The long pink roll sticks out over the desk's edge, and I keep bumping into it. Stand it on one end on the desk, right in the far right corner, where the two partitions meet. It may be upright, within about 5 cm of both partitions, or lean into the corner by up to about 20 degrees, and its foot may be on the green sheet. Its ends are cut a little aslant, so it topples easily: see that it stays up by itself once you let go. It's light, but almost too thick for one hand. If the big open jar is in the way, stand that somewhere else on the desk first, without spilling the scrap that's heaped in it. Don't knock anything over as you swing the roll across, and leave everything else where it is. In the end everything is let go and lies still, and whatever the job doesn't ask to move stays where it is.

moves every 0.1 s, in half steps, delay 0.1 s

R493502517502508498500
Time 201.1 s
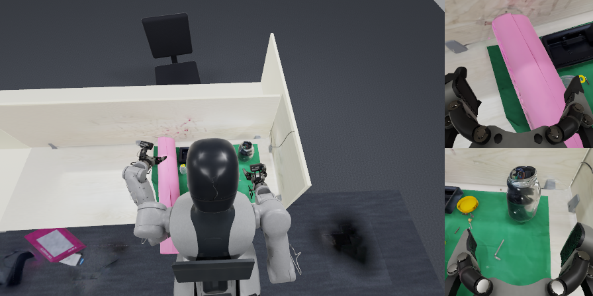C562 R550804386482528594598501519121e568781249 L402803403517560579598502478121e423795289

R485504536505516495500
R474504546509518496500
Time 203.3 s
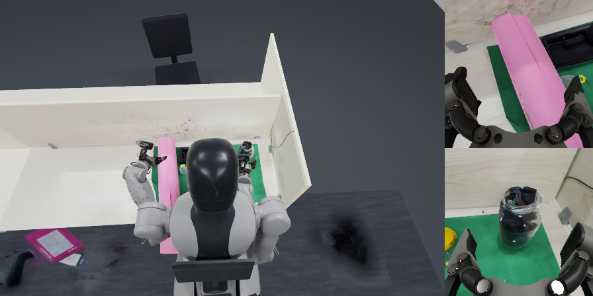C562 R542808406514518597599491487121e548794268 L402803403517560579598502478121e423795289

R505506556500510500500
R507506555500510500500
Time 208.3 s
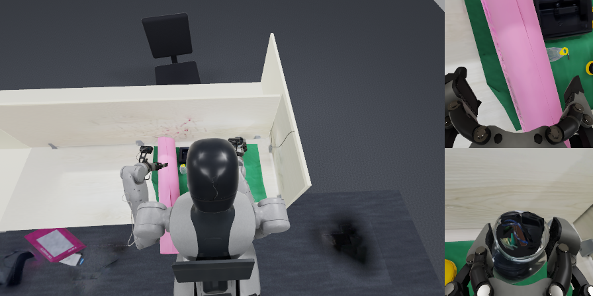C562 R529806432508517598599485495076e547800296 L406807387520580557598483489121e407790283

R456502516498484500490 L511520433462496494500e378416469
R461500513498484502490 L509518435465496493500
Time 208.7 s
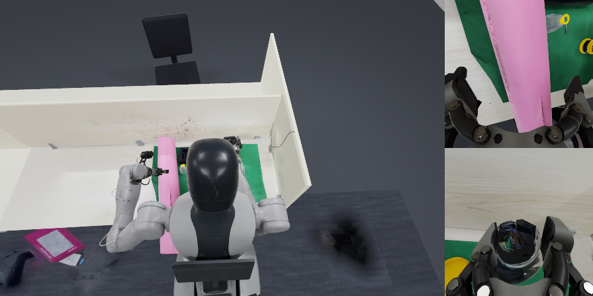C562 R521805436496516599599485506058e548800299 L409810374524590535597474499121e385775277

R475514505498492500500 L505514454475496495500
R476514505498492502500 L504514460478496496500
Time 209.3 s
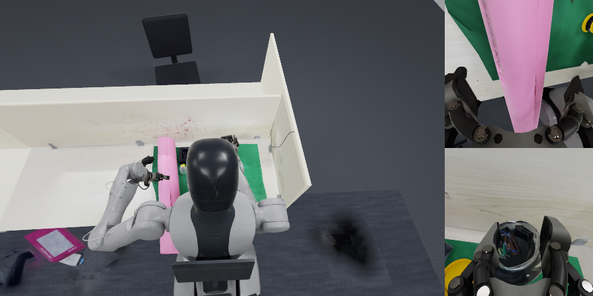C562 R515805438489515598598484513055e548800302 L411812362529594516595470509121e374763277

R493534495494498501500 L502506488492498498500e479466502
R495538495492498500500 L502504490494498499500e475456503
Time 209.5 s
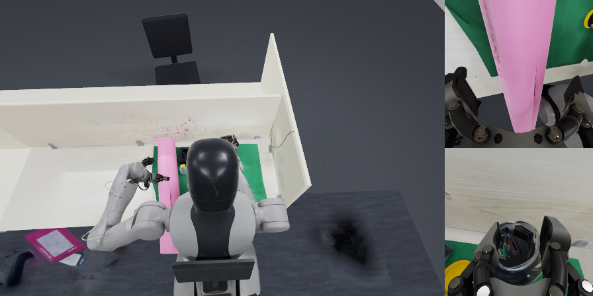C562 R515805438489514598598484513055e548800302 L411813361530595513594469511121e373761277

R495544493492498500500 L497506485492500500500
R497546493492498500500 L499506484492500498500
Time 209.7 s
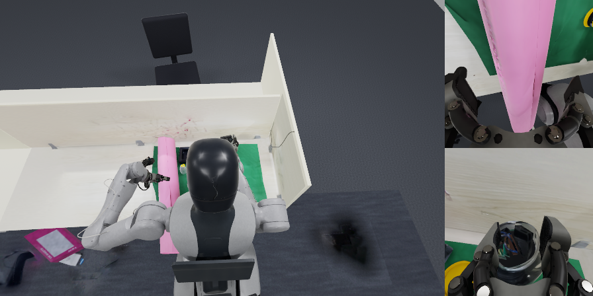C562 R515805439489513599598484513055e548800303 L411813360530595512594469512121e371757278

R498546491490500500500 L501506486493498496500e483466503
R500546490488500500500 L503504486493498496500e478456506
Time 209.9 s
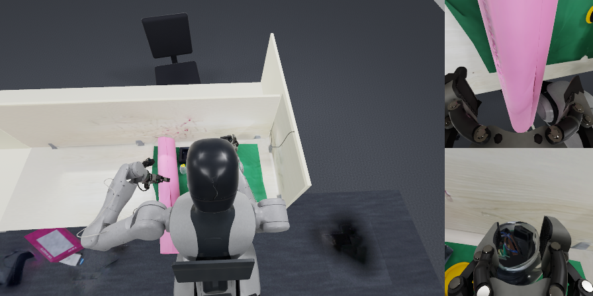C562 R514805439488512599598484513055e548800303 L412813358531594509594468513121e370755278

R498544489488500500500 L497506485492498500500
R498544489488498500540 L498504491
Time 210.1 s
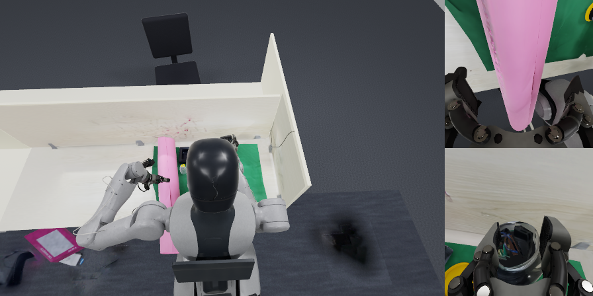C562 R514805439489512599598484513055e548800303 L412813357532594507593467514121e368752278

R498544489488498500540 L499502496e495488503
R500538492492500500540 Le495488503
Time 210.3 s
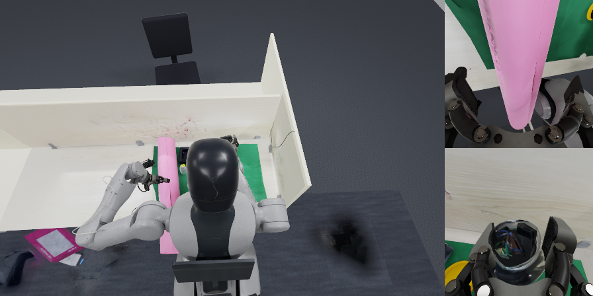C562 R514806439488513598598484514067e548800303 L412814357532595507593467515121e368751278

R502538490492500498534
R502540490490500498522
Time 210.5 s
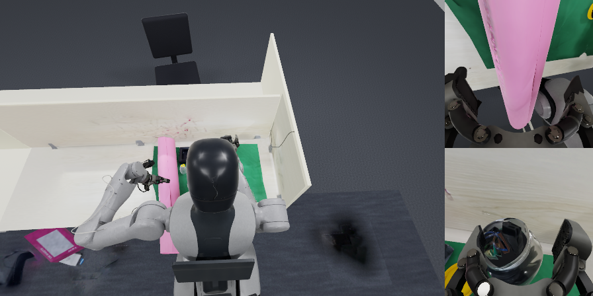C562 R514806439488513598598485514104e548800303 L412814356532595506593467515121e367750278

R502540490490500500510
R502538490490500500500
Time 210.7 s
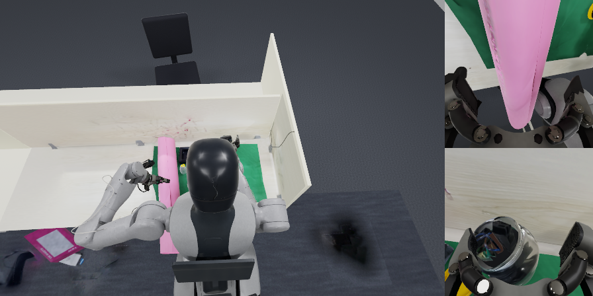C562 R514806439488513598598485514119e548800303 L412814356532595506593467515121e367750278

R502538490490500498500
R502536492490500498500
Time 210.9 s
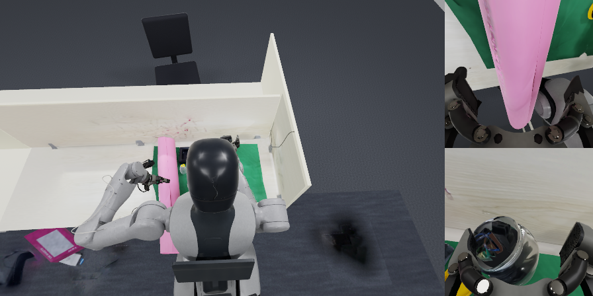C562 R514806439488513598598485514120e548800303 L412814356532595506593467515121e367750278

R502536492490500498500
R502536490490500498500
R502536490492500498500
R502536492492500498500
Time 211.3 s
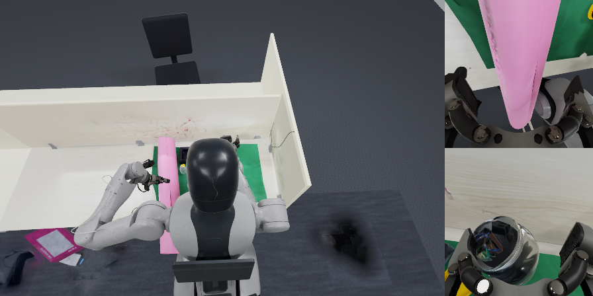C562 R514807439488513598598485514120e548800303 L412814356532595506593467515121e367750278

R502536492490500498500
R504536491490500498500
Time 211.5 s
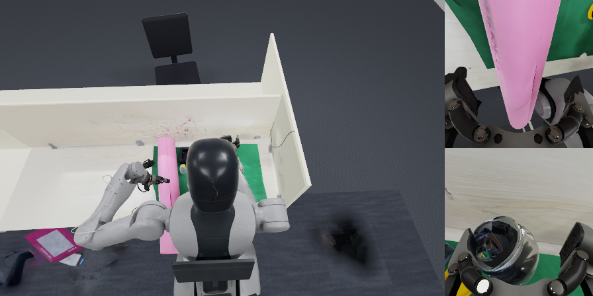C562 R514806439488513598598485514120e548800303 L412814356532595506593467515121e367750278

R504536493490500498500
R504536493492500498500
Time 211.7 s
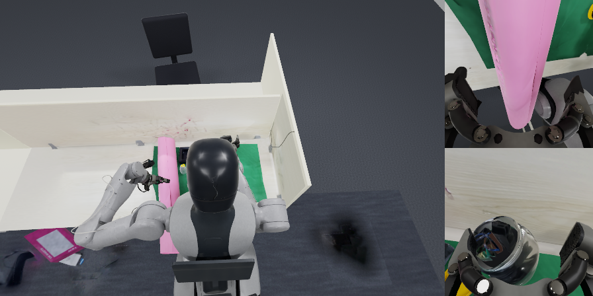C562 R514807439488513598598485514120e548800303 L412814356532595506593467515121e367750278

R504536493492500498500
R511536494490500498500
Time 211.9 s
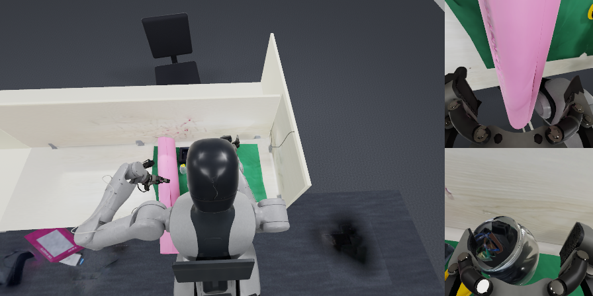C562 R514807439488513598598485514120e548800303 L412814356532595506593467515121e367750278

R517534497490500500500
R526534501492502500500
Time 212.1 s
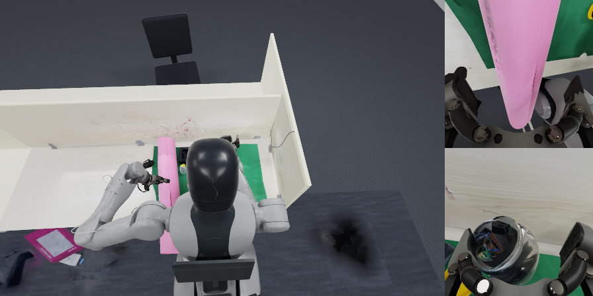C562 R514807439487513598598485515120e549800303 L412814356532595506593467515121e367750278

R532532502492502498500
R534532503490502498500
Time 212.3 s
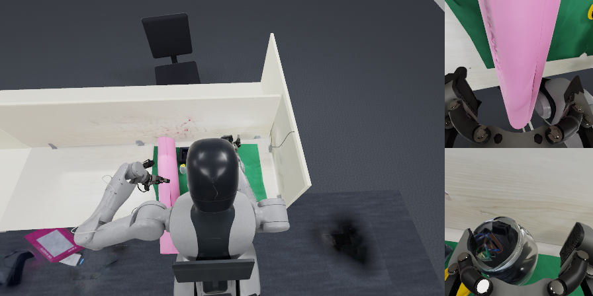C562 R516806440487513598598485515120e549800303 L412814356532595506593467515121e367750278

R534534503490502498500
R522534500492500498500
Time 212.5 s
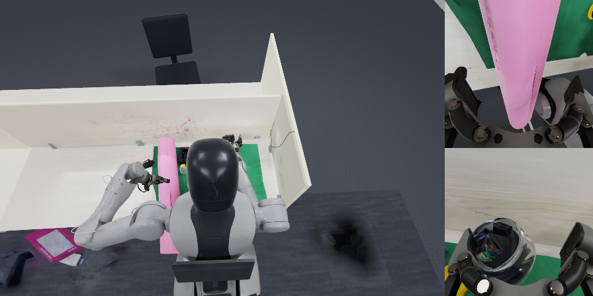C562 R518806440488513598598485514120e550800304 L412814356532595506593467515121e367750278

R519536498492500498500
R517536497490500498500
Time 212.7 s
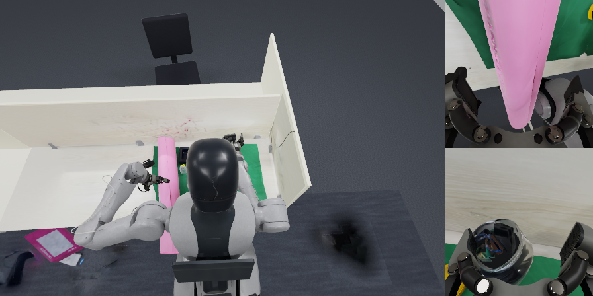C562 R520806441488513598598485514120e551800304 L412814356532595506593467515121e367750278

R517536497490500498500
R517536497490500498500
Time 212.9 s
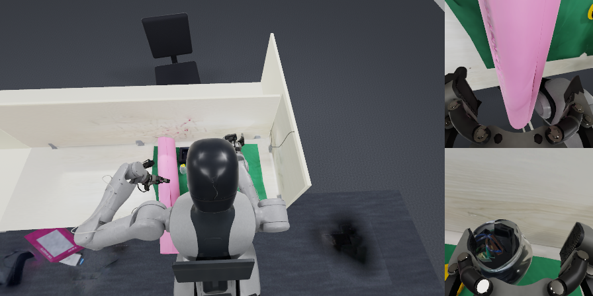C562 R522806442488513598598485514120e552800304 L412814356532595506593467515121e367750278

R517536497490500498500
R511536496492500498500
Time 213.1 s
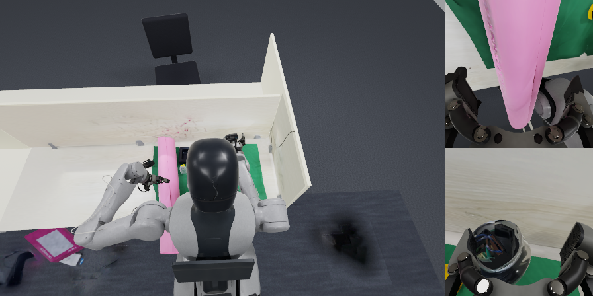C562 R523806442488513598598485514120e552800305 L412814356532595506593467515121e367750278

R509536496492500498500
R509536496490500500500
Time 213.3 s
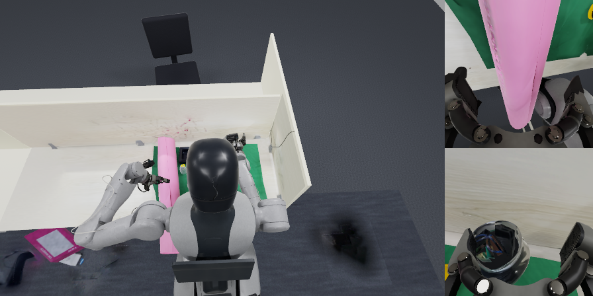C562 R524806442488513598598485514120e553800305 L412814356532595506593467515121e367750278

R509536494490500500500
R505536493492500498500
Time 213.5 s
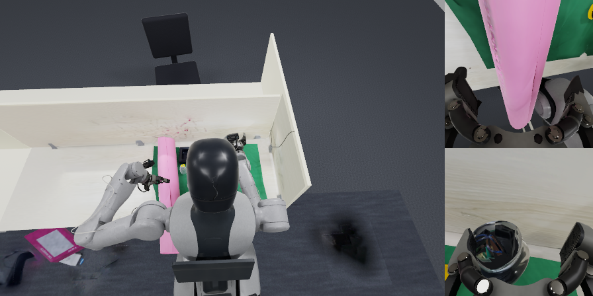C562 R524806443488513598598485514120e553800305 L412814356532595506593467515121e367750278

R504536493492500498500
R502536492490500498500
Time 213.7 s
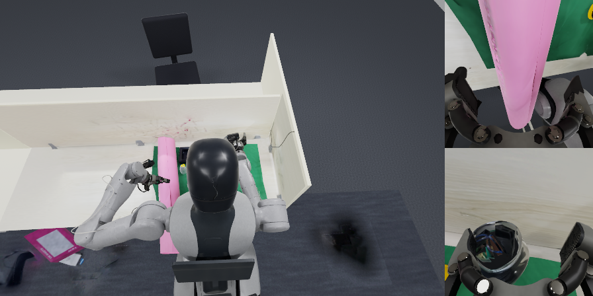C562 R525806443488513598598485514120e553800305 L412814356532595506593467515121e367750278

R502536492490500498500
R502536492490500498500
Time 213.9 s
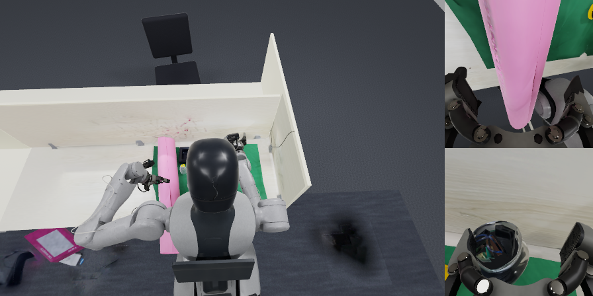C562 R525806443488513598598485514120e553800305 L412814356532595506593467515121e367750278

R502536492492500498500
R502536490492500498500
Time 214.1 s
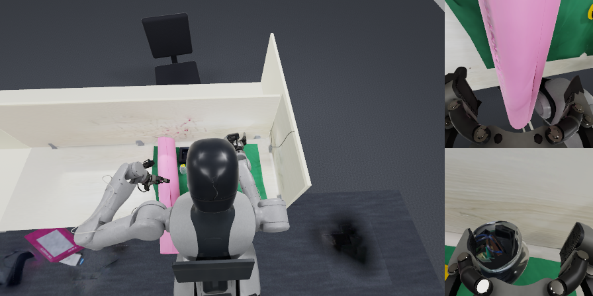C562 R525806443488513598598485514120e553800305 L412814356532595506593467515121e367750278

R500524492490500498500
R500514492490500498500
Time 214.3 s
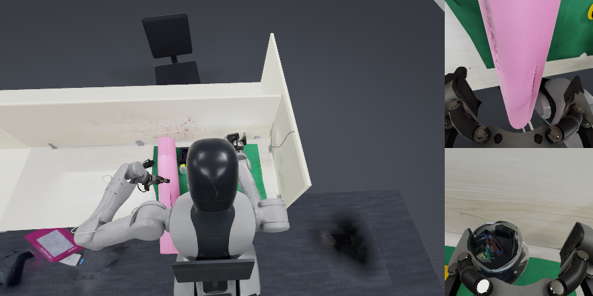C562 R525806443488513598598485514120e553800305 L412814356532595506593467515121e367750278

R500504492492500500500
R497496493
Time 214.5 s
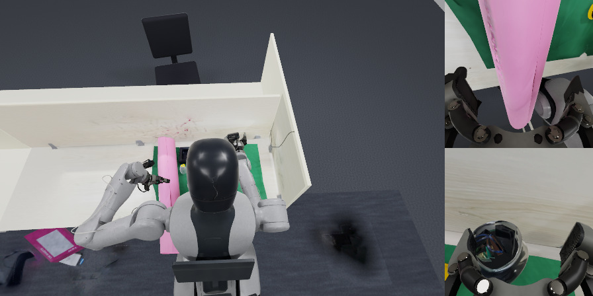C562 R525806443489516598598484514120e553800305 L412814356532595506593467515121e367750278

R499488496
R498484498
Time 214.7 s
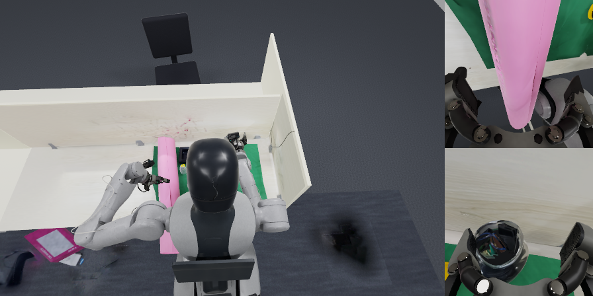C562 R525804442489517598598485514120e553800305 L412814356532595506593467515121e367750278

R498492500
hold
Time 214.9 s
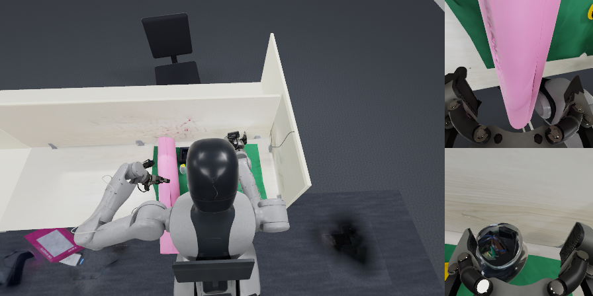C562 R525802442489517598598485514120e553800305 L412814356532595506593467515121e367750278

R498510498
R498510498
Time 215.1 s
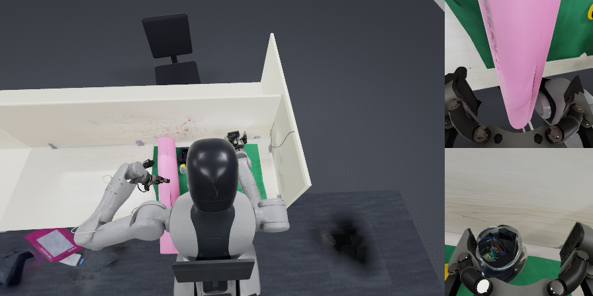C562 R525802442489517598598485514120e553800305 L412814356532595506593467515121e367750278

R498510498
R498508498
R498506498
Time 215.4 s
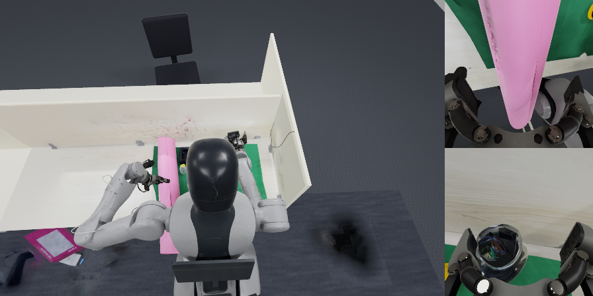C562 R525802442488517598598485514120e553800305 L412814356532595506593467515121e367750278

R498504498
hold
